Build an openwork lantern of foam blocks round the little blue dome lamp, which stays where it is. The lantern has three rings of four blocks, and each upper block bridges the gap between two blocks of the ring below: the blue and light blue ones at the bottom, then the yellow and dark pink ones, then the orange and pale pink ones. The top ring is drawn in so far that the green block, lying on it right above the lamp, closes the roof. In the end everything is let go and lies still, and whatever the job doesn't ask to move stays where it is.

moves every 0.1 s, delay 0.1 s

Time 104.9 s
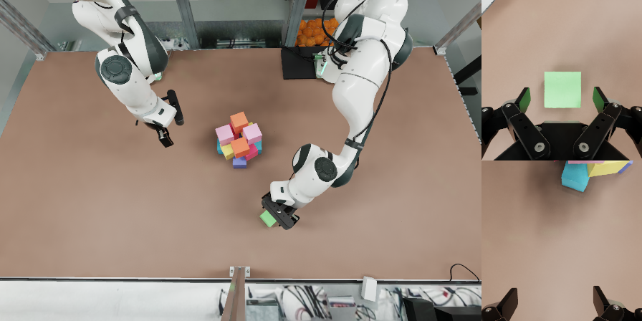C571 R420681338499600502537503407088e367567432 L525714264469591472433500574089e593619385

R456501509498502499500 L501499502
R471501510498502498500 L501499502
R481501510498502498500 L501499502
R486501509498501498500 L501499502
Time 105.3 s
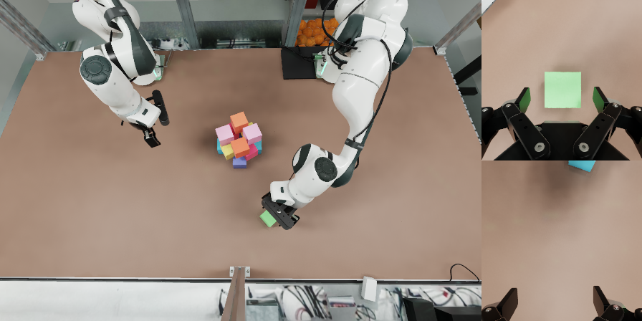C571 R410681338498600502537503407088e366566437 L525714264469591472433500574089e593619385

R488501509498501498500 L501499502
R488501508498502498500 L501499502
R488501508498502498500 L501499502
R487501509 L501499502
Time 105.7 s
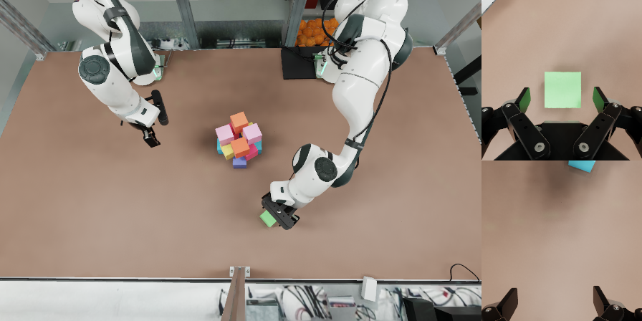C571 R410682338500600502537502407088e366565438 L525714264469591472433500574089e593619385

R489501509 L501499502
R493500507 L501499502
R498500504 L501499502
L501499502
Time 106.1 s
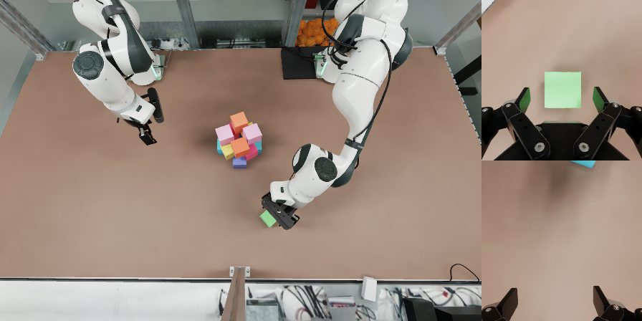C571 R406682340500600500536500407088e367565441 L525714264469591472433500574089e593619385

R503501499 L501499502
R504502498
R504502498
R504502498
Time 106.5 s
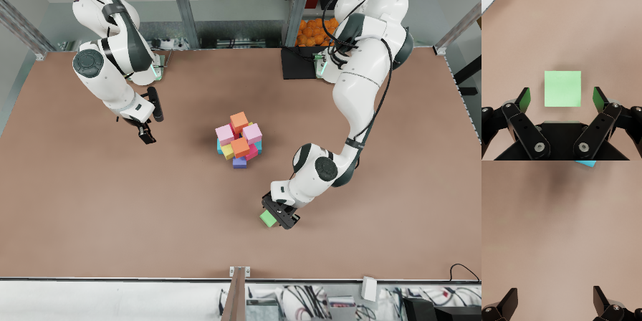C571 R406681340500600500536500407088e367565443 L525714264469591472433500574089e594618385

R503502498
R503502498
R502502498
R502502498
R502502498
R502501498
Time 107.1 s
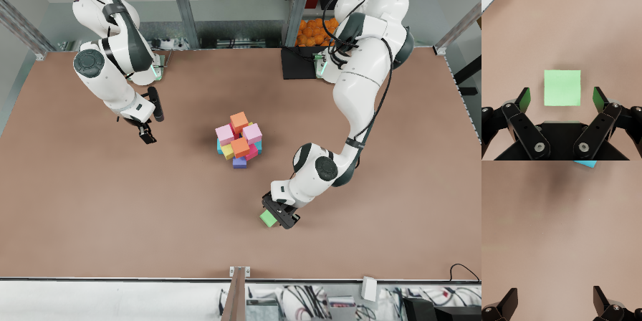C571 R406681341500600500536500407088e367565442 L525714265469591472433500574089e594618385

R502501498
R502499498
R502499498
R501499498
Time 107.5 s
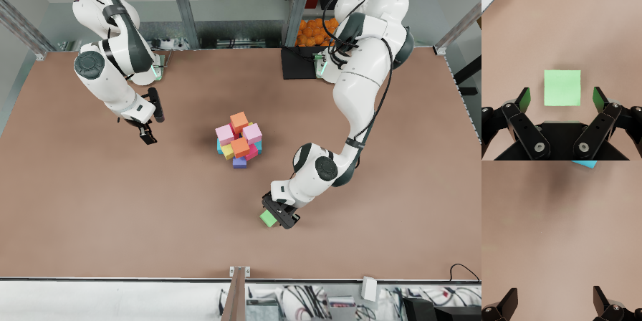C571 R407682340500600500536500407088e367565442 L525714265469591472433500574089e594618385

hold
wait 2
L497511494
L495523489500501500500
L495533489
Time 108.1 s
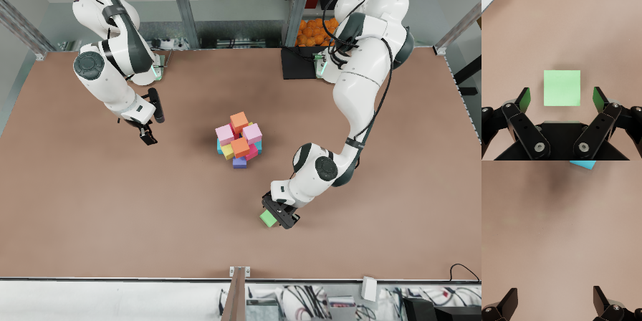C571 R407682340501600500536500407088e367565441 L525714265469591472433500574089e594619385

L494540488
L496537494
L498531499
L498518498497501501500
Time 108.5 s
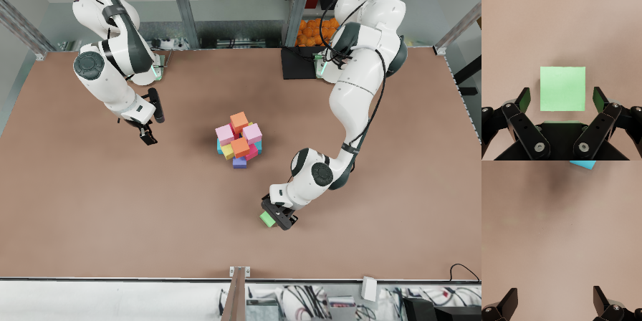C571 R407682340501600500536500407088e367565441 L525724265470592474433499574089e593624384

L498509497497502501500
L498504497498502501500
L498502496
L499503496
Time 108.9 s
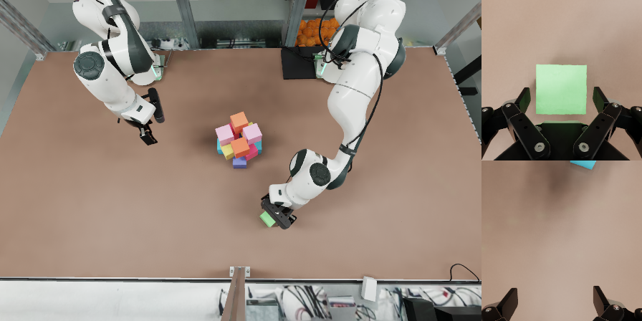C571 R407682340501600500536500407088e367565441 L525726265469591473432499574089e593625383

L499503496498502500500
L499503497
L498503497
L499503498499501500460
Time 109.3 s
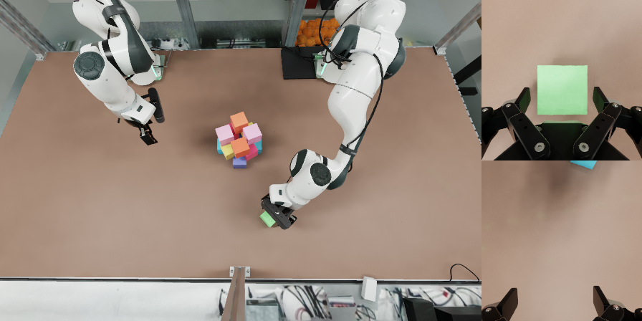C571 R407682340500600501536500407088e367565441 L525726265469591473433499574089e593625383

L499503498499500500460
L499501498499500500460
L499500499500500500460
L499499499500500500460
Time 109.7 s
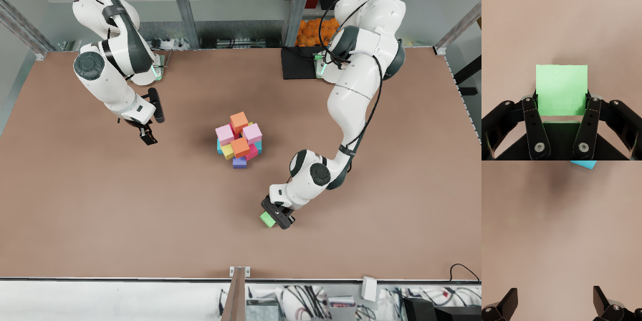C571 R407682340500600501536500407088e367565441 L525727265469591472434500575056e593626383

L499500499500500500460
L499500499500500500460
L499500500500500500460
hold
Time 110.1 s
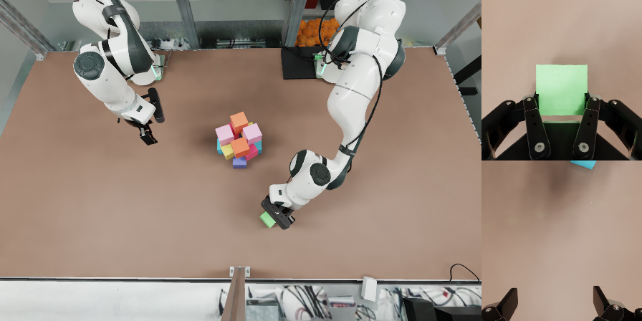C571 R407682340500600501536500407088e367565441 L525727265468591472434500575055e593625383

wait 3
L501486506
L503473513
L499451526500498500490
L495433540501496500490
L490425558502492499490
L486424571503489498490
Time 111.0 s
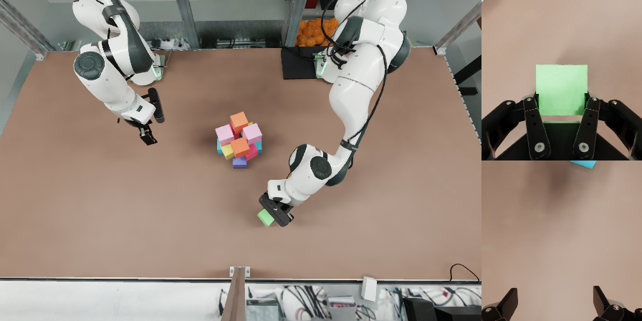C571 R407682340500600501536500407088e367565441 L521716267467590470433500575055e593618386

L488429581503487498490
L493434584502486497490
L498437584501485497490
L501439582501484497490
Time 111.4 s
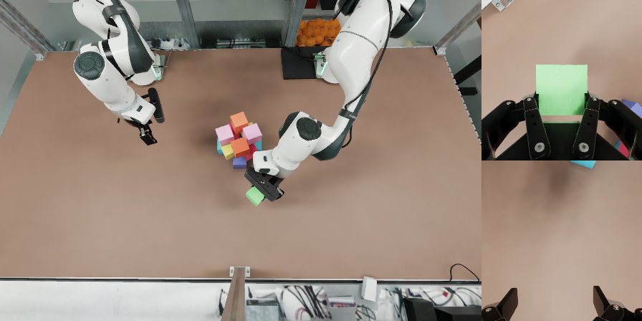C571 R407682340500600501536500407088e367565441 L509694286469590469427498569055e590597400

L499444583501483498490
L497449583501483498490
L495461588501484498490
L493470591501484498490
